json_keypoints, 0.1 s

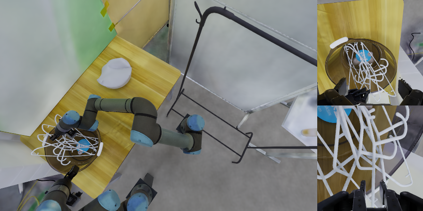R 687 333 187, 36 64 -68, -26 77 59, 27. L 375 357 402, 44 -1 -90, 2 100 0, 88. Camera 85 -6 1239, 17 -23 -96, -80 -61 0
{"right": {"points": [644.3, 255.9, 268.1, 693.4, 314.9, 172.9, 681.1, 351.2, 200.8]}, "left": {"points": [322.0, 357.7, 509.9, 375.7, 410.8, 402.3, 373.4, 303.2, 401.8]}}

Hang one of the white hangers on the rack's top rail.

{"right": {"points": [650.0, 265.7, 258.1, 699.0, 324.5, 162.7, 686.6, 361.0, 190.8]}}
